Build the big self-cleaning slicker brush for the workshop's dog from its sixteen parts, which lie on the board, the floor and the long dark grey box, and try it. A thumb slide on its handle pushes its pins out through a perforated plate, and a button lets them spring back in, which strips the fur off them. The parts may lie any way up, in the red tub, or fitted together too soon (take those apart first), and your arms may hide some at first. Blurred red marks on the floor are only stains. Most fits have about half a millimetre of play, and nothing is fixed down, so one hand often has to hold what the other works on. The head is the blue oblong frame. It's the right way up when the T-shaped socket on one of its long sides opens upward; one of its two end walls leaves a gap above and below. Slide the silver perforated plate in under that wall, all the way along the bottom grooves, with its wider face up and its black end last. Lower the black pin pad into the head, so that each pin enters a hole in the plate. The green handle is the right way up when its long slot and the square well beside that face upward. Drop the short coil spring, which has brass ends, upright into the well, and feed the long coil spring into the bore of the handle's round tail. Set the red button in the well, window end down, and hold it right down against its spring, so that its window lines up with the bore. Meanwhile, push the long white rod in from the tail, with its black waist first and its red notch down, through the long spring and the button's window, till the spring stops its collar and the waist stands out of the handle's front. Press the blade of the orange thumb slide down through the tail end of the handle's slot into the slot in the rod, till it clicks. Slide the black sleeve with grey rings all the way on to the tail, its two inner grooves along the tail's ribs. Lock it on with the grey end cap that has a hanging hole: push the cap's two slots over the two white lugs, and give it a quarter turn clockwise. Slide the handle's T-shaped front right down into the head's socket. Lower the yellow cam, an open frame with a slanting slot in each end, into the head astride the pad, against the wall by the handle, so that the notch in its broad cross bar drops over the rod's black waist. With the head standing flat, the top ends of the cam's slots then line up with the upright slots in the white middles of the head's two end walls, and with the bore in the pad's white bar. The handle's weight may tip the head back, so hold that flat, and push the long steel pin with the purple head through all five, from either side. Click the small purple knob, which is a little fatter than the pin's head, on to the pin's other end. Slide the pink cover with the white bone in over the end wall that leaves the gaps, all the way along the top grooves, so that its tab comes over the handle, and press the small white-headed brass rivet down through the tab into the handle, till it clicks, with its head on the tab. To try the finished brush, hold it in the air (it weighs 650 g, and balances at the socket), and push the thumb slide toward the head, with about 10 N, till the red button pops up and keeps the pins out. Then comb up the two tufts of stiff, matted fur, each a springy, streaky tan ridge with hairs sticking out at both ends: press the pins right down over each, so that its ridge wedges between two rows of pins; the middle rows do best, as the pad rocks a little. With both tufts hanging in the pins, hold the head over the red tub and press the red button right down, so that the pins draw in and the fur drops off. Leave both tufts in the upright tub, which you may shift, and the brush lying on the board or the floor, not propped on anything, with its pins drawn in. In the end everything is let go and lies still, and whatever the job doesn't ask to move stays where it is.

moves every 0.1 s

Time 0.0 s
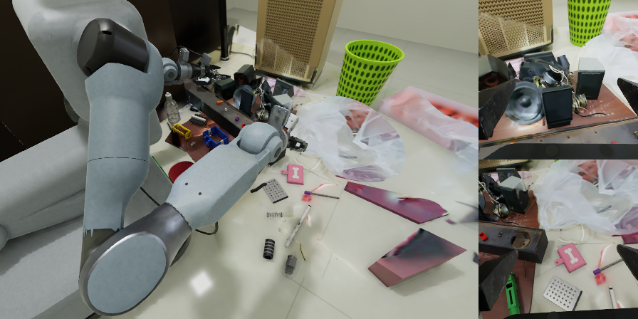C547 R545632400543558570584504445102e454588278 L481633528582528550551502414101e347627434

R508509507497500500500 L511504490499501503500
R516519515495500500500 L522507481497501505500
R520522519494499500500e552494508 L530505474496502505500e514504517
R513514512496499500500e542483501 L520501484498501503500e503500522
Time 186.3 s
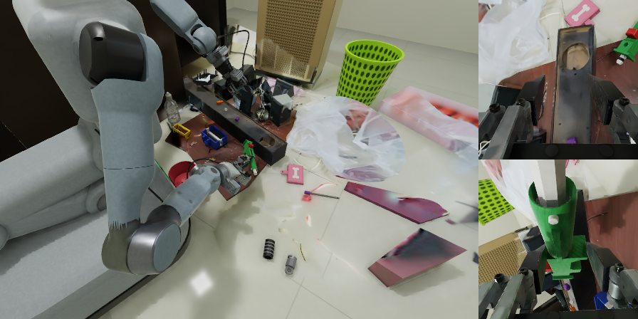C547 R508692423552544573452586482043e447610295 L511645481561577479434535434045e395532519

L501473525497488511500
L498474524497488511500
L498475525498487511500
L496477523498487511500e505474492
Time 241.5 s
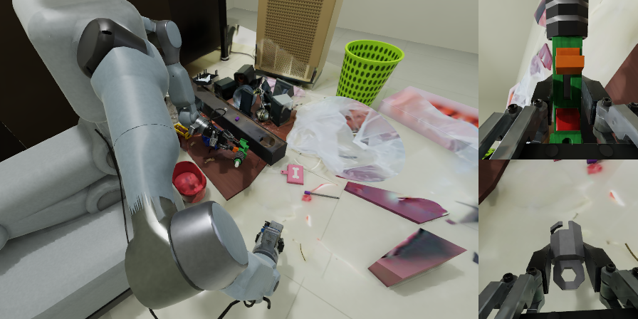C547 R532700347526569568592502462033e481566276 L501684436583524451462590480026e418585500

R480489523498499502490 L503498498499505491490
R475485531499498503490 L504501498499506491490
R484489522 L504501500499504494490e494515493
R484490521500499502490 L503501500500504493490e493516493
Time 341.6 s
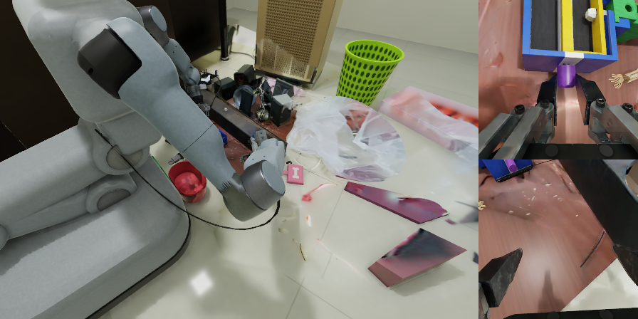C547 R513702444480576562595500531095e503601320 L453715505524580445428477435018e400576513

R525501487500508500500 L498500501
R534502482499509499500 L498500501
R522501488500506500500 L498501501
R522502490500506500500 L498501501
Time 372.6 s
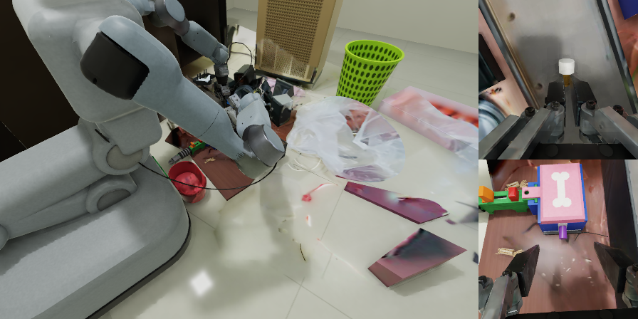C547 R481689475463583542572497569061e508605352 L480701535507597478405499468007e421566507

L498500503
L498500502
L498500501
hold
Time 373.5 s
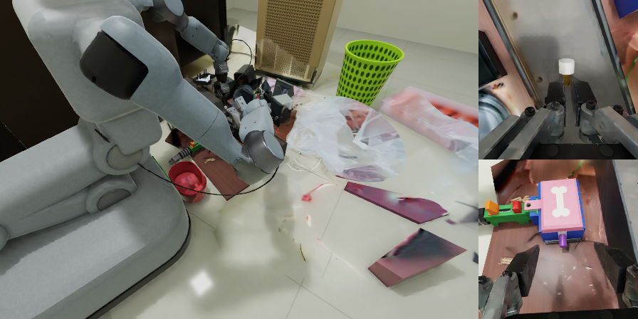C547 R482686475457576549574499567061e507606348 L479697536506597478405499468007e421562508

R515503486507507513500 L503474478493497499494
R508501491505504509500 L503481479494498499494
R509503491504504507500 L505492473492498499494
R507499493506504509500 L505499465490496499494
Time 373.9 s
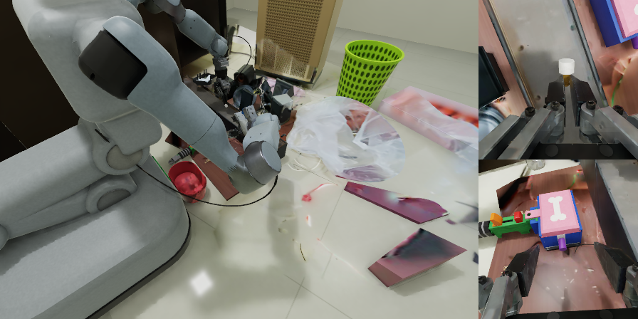C547 R486685472450563559578504562061e504608341 L481689529508595470406497465007e418555511

R510502489505504509500 L505503460489495498494
R508504492503503506500 L502502474492497499494
R507503493503503506475 L502502474492497499494
R506500493505503508475 L505501468490495498494
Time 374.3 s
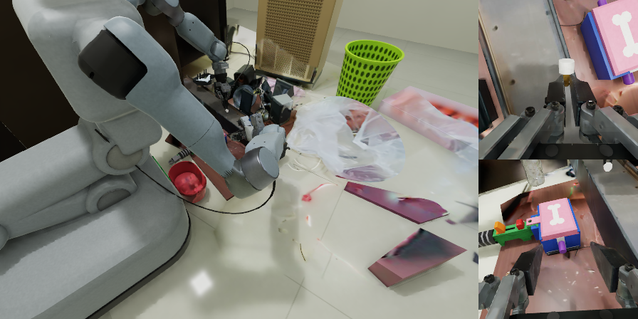C547 R490684469445551566580509559047e502609339 L483689515513589457409494459007e416557512

R508501492505504509483 L504502461489495498494
R506503494503503506500 L502502474493497499494
R505503494503503506500 L503502474493497499494
R505499494506504509500 L505501468490496498494
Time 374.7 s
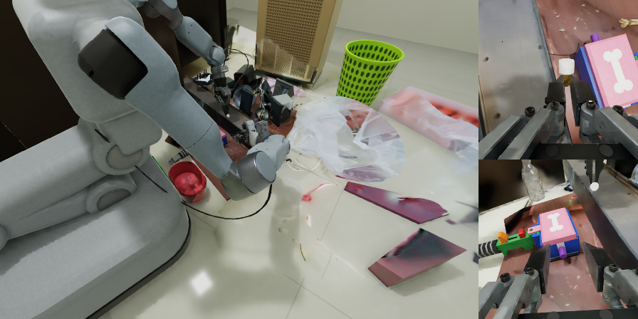C547 R492683467443539572581514557036e500611338 L484690504518583448411491455007e414559512

R508501491506504510500 L504503460488496498494
R506504493502503506500 L502502474492497499494
R501505501501502504500 L503501475493497499494
R495503507503502505500 L505500469491496498494
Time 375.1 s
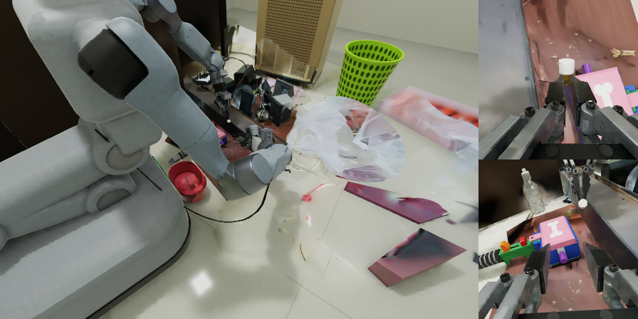C547 R494683466443530576582518554036e497614340 L486690493523576439414487452007e413563512

R495505507503502505500 L504502462489496499494
R497505503502502504500 L502502473492497499494
R499504500 L502501479494497499494
R499503499 L504499480494497499494
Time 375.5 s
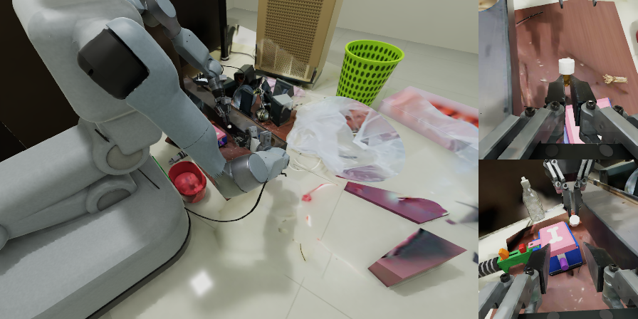C547 R493685468443525578582520553036e495616343 L487691482527569433416483449007e411567512

L502500480494498499494
L502500484495498499494
L502500487496499499494
L502500490497499499494
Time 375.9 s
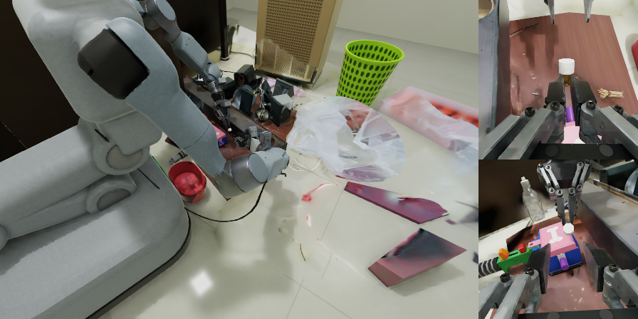C547 R493685468443525578582521553036e495616343 L487691477529564429417481448007e411569511

L502500491497499499494
L502500490497499499494
L502500491
L502499491497499500494
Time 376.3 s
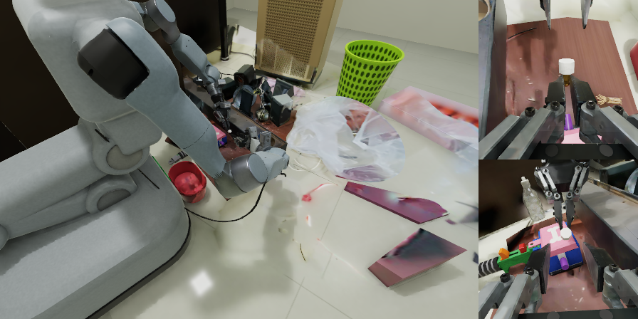C547 R493685467443525578582521553036e495616343 L488691474530562428417479448007e410571511

L503499493e495506500
L501501496
L502499499
hold
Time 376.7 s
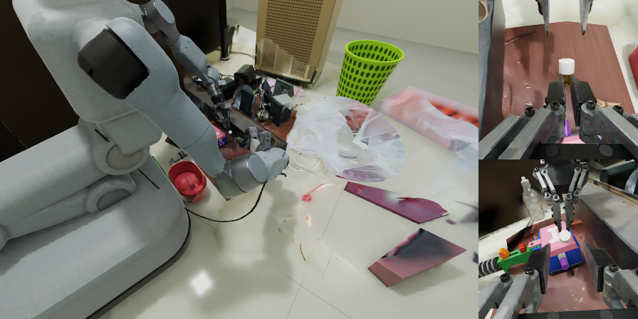C547 R493685467443525578582521553036e495616343 L488691473531561427418478448007e409572511

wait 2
R497502504499500500495
R493504509499500499495
R494502507
R494501507
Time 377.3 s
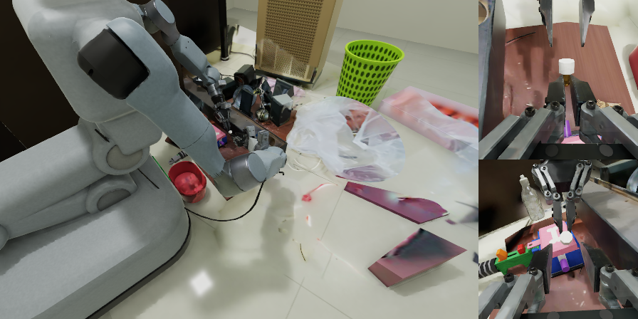C547 R491686469443526578582520553032e494616344 L488691473531561427418479448007e409572511

R495502508499500500500
R494502508
R498501505
R498501504
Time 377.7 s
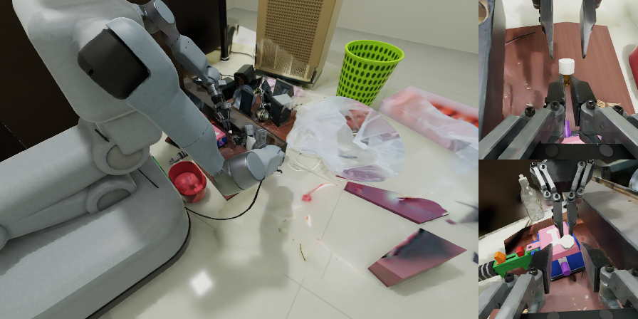C547 R489687472443526578582521553032e494617346 L488691473531561427418479448007e409572511

R497502505499500499500
R496502506
R495500507
R497500506
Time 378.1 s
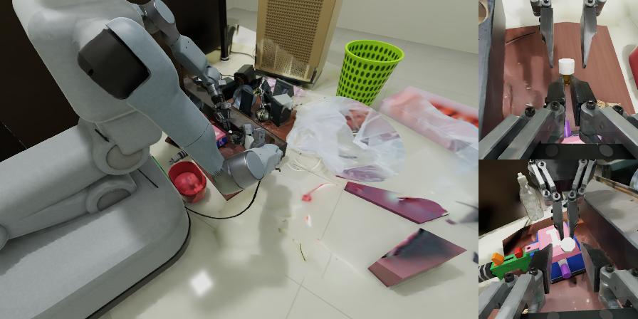C547 R487687474443527578582521553032e493617347 L488691473531561427418479448007e409572511

R500500503
hold
hold
hold
R501500500499500500468
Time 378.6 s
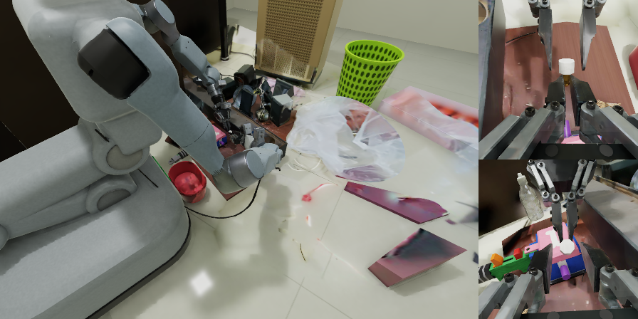C547 R487687475443527578582521553032e493617347 L488691473531561427418479448007e409572511

R500500500499500500468
R500499500500500500481
R500499500500500500487
R500499499500500500487
R500499499500500500487
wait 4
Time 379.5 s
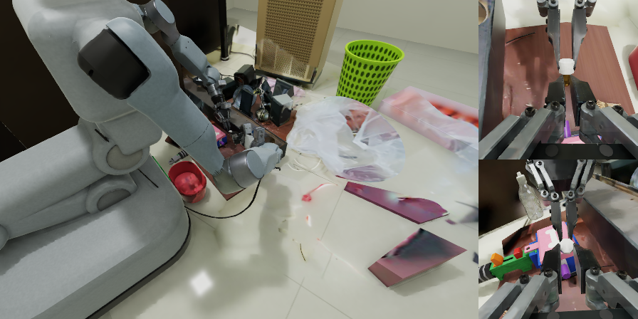C547 R487688475443528577582521552014e493617347 L488691473531561427418478448007e409572511

L500500501500500500519
L500500501500500500519
L500500500500500500516
L500500499500500500505
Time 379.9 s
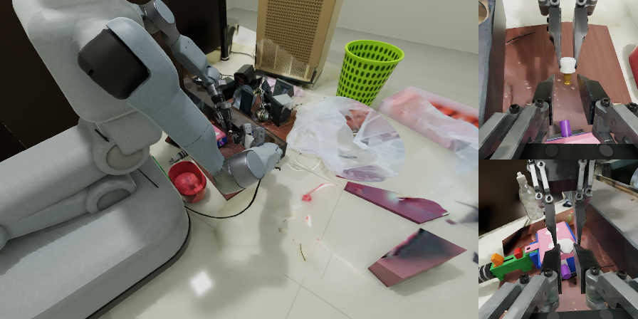C547 R487687474443528577582521553014e493617347 L488691473531561427418479448024e409572511

hold
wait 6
L496492510
L492484519
L483486525502502501540
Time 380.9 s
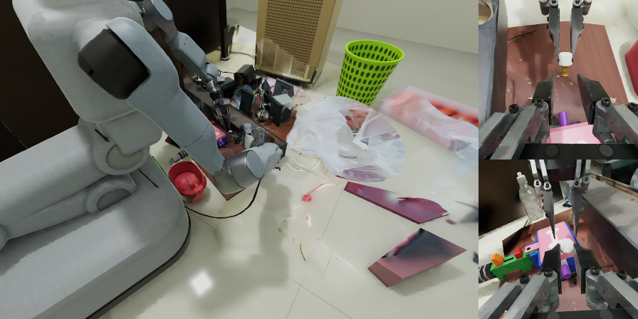C547 R487687474443528577582521553014e493617347 L485687478530561427417478448030e407570513

L475492522503504503540
L478496515502504503533
R490502503497498495490 L477499514503504504514
R480504506494497491490 L472501515504506505505
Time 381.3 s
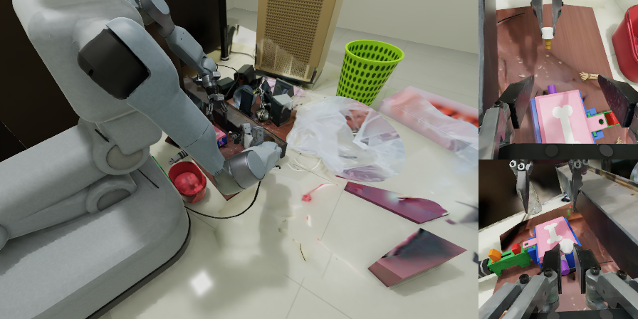C547 R486689475445534576583519552014e494617346 L475687484521566428415476453068e404565515

R474499508494496491490 L472501516504505505500
R472498507494496491490 L472501516504505505500
R472499507494496490490 L469502516503506506500
R473498507495496492490 L472502515503505505500
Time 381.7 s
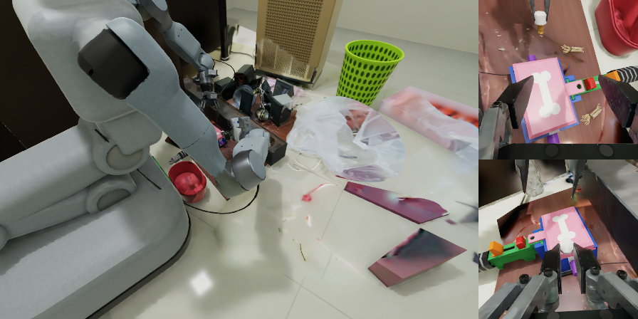C547 R476690477447549569583514554014e495616344 L462688490510571430414471458068e403562516

R474498508494496492490 L473502517504505505500
R475500508493497490490 L470501517504506505500
R474496510495496491490 L473501515504505505500
R468497510494495490490 L485500508502503503500
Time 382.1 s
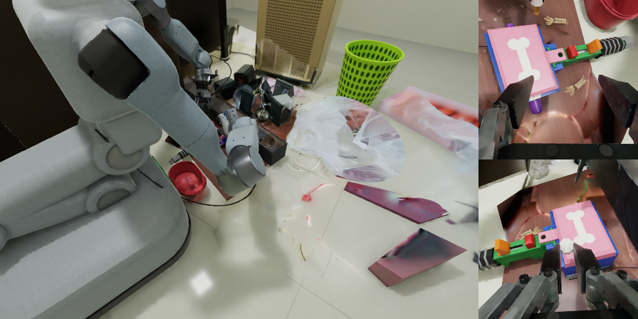C547 R467692479451561562582509556015e496615345 L452689495501575434413468463068e402559517

R468500511492496487490 L496499502
R474495510496496492490
R478496509497496494490
R485503506495498492490
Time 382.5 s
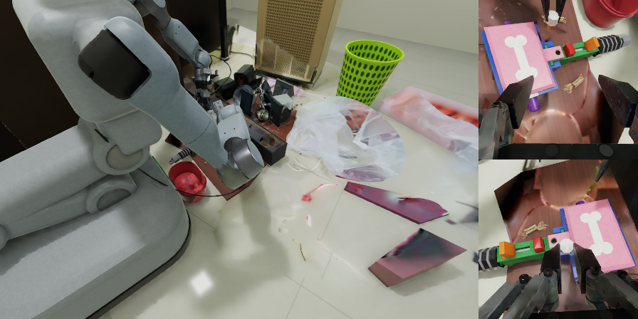C547 R457693482459574553581503559015e495616352 L451689496499575434413467463068e402559517

R478499508496497493490
R483498506497497494490
R491502505498499496490
R495505504
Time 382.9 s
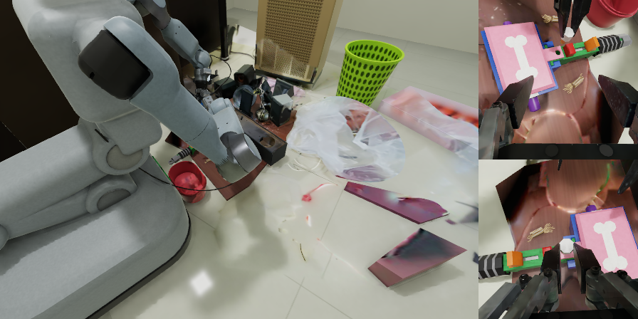C547 R452694484463579549579500561015e494617357 L451689496499575434413467463068e402559517

R498507502
R498508501 Le496503501
R497508502500499499490 Le495503501
R497507502 L502500499
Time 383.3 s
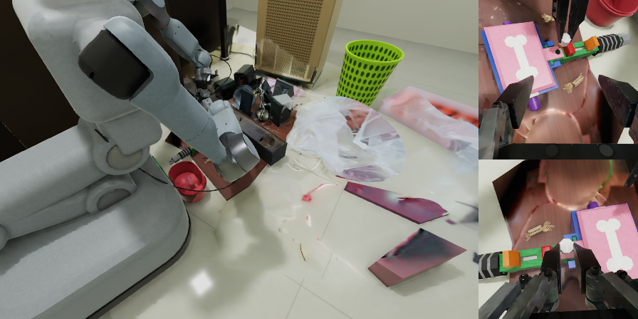C547 R451697484463580548579500561015e493617358 L451689496499575434413467464068e401559517

R498506501
R499503501e504497505
R498501501e504497504
hold
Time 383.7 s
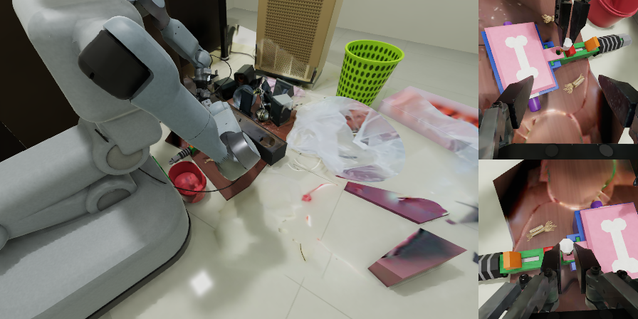C547 R450698484463580548579500561015e494617359 L451689496499575434413467464068e401560517

R502499502
R502499501
hold
hold
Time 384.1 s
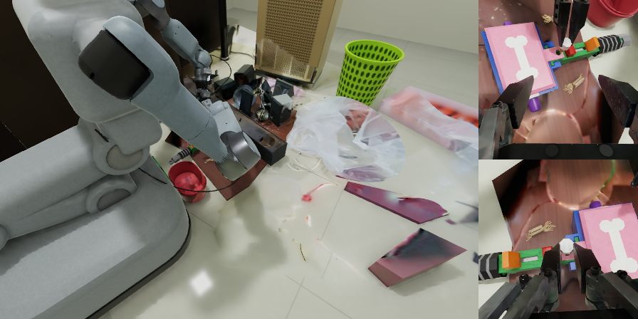C547 R450698484463580548579500561015e494617359 L451689496499575434413467464068e401560517

hold
R501503501
R501505501
R500504501
R498501501
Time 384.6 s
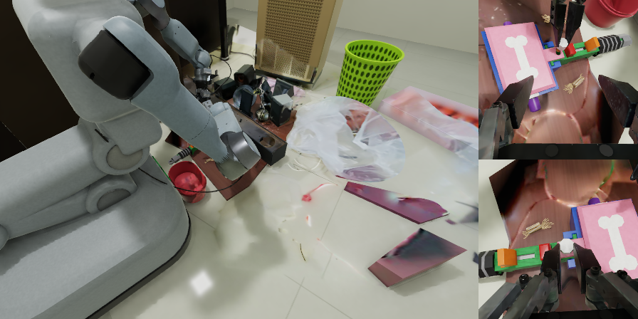C547 R451699484464580548579499561015e494617359 L451689496499575434413467464068e401560517

R498500501
R498500501
R498500501
R498500501
R498500501
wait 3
R499502500
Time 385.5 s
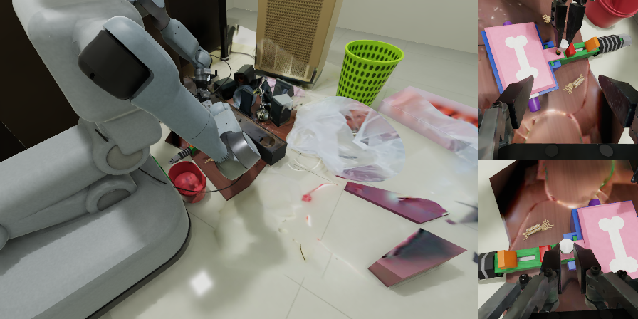C547 R451699485464580548579499561015e494617360 L451689496499575434413467464068e401560517

R499504500
R499505499
R500505499
R499505499
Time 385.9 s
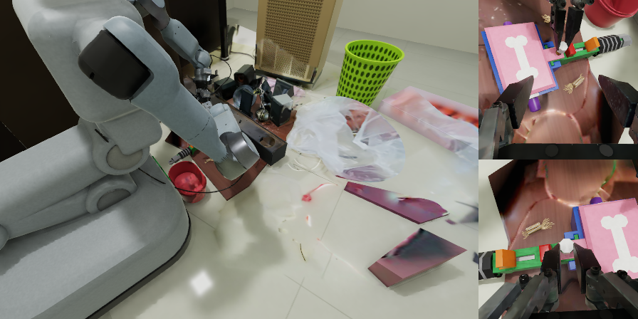C547 R451701485463580548579499561015e493617360 L451689496499575434413467464068e401560517

R499505500
R499503500e503497503
Re504497503
hold
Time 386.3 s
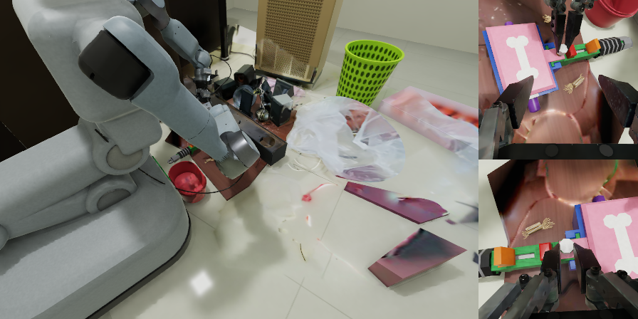C547 R450702485464580548579499561015e493617361 L451689496499575434413467464068e401560517

hold
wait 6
R501502500
R501504500
R501505500
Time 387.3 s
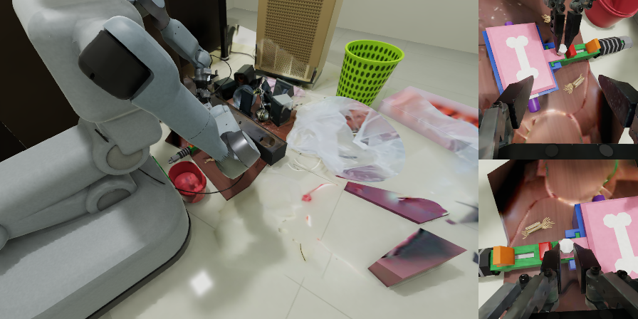C547 R450703485463579548579499561015e494617361 L451689496499575434413467464068e401560517

R500506500
R500506500
R500507500
R500505500
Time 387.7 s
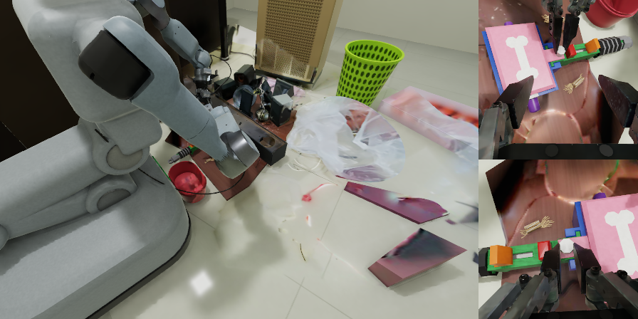C547 R450704485463579548579499562015e493617361 L451689496499575434413467464068e401560517

R500504499e503498503
R500504499e503498503
R501504498
R501503498
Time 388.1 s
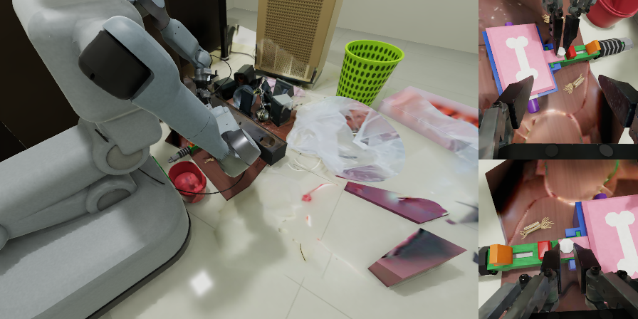C547 R450704485463579549579499561015e494616362 L451689496499575434413467464068e401560517

R501503498
R501503498
R501503498
R501503498
R501503498
R501503498
R501503498
R501503498
R501503498499500499514
R501503498499500499508
R501503498499500499506
hold
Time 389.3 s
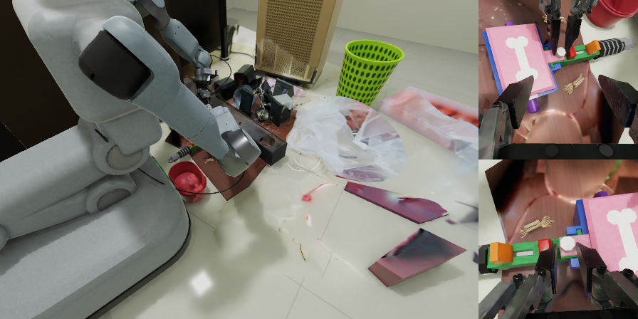C547 R450705485463580548579499562022e494616362 L451689496499575434413467464068e401560517

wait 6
R504492495 L514497496501495502500
R507483491 L528494492502490503500
R507475492 L536491488503490502500
R499471492505499504507 L535491488503489503500
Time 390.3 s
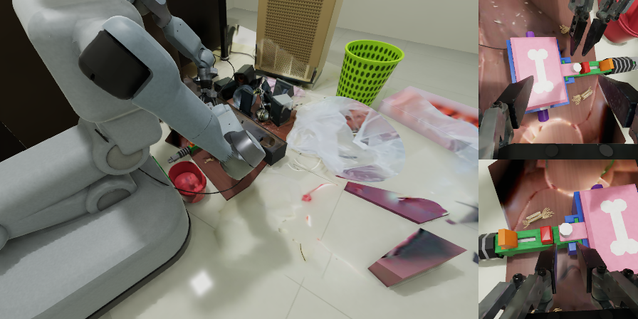C547 R453701481465581547579499561022e497615358 L460688494504577437419465452068e402557517

R494472487507498506507 L535491487503488504500
R493480485505498505500 L528493489503491503500
R484481484509497508500 L527493489503490503500
R477480480514496511500 L528494489504486505500
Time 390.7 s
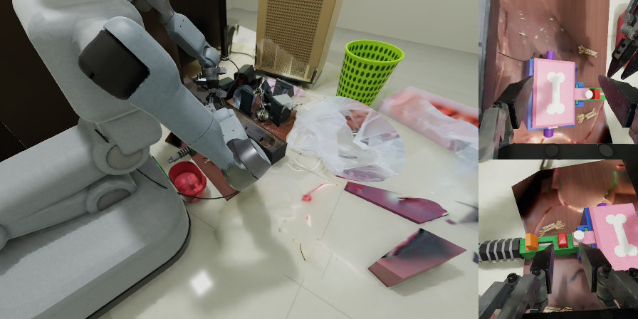C547 R450691474455570555577499564028e499613346 L473686491511582443434463435068e405554517

R477486472513496511500 L528494487504485505500
R476485473513496512500 L525494486504485505500
R485489486508498507500 L519496488505485506500
R495497495 L518496488504486505500
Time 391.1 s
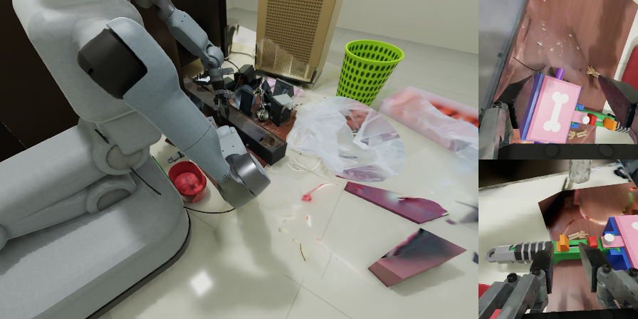C547 R444689465446557561574499567028e498612334 L482685489516587453455464418068e407550517

R497494503 L515497488504486505500
R497494503 L511498490505485505500
R498495502 L508499489504485505500
R498496502 L505500490504485505500e507491498
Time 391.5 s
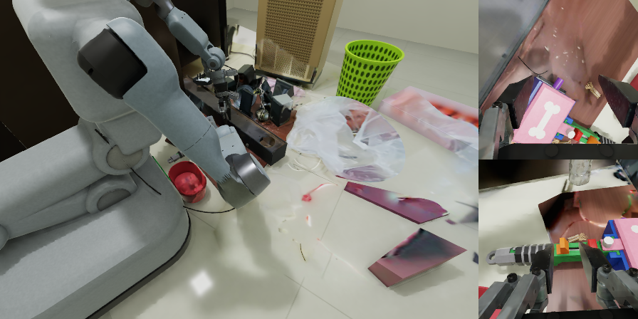C547 R443688465446557562574499567028e498612334 L486685487519591463479467408068e406549517

R498497501 L501502492504485505500e510489497
R498497501 L496503494505486506500
R499497501 L492505495505485507500
R499497501 L492504493504485506500
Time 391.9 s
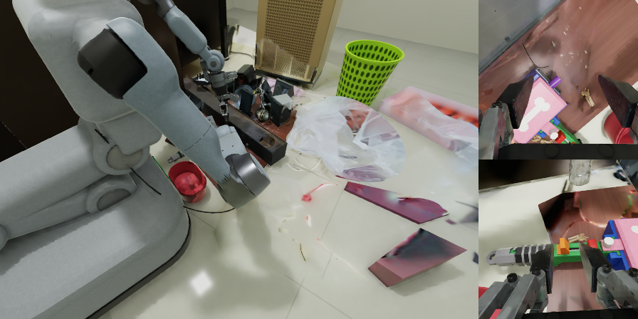C547 R443688465446557562574499567028e498612334 L484687487519595475505473404068e409547516

R499497501 L489505493504485506500e509492497
R499497501 L486507494504485506500e512490496
R499498501 L482508498506486506500
R499498501 L479509499505485506500
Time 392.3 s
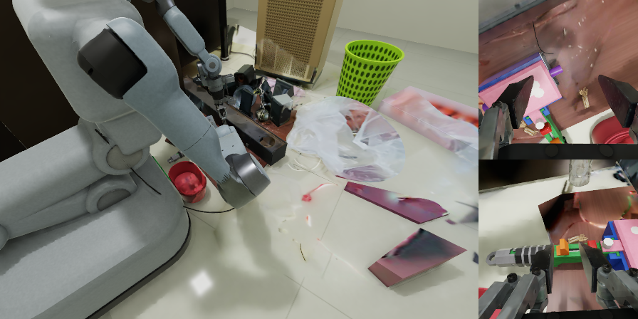C547 R443687465446557562574499567028e498612334 L478690487515598485530481406068e410546515

L474510497504485506500
L472511498504485506500
L468512498504486505500
L469512499504487504500
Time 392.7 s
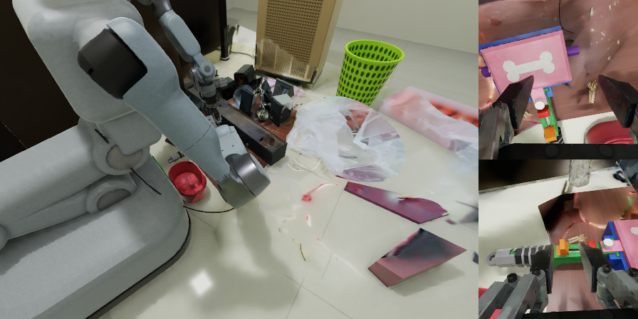C547 R443687465446557562574498567028e498612334 L467693488511599494549489413068e408548516

L472510499502490504500
L477508499502493504500
L481507501502494503500
L483506499501496502500
